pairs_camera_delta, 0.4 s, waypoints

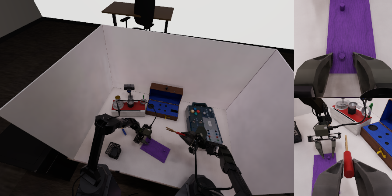R 211 220 763, -72 -17 67, 62 -59 51, 13. L 12 329 972, 53 74 41, -50 67 -55, 38. Camera 987, 3 -63 -78

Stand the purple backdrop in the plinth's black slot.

R: position x=+0 y=+0 z=+0 rotation rx=+0.0 ry=+0.1 rz=+0.0 grip=-13 | L: position x=-1 y=+1 z=+6 rotation rx=+0.0 ry=-0.2 rz=+0.0 grip=-1
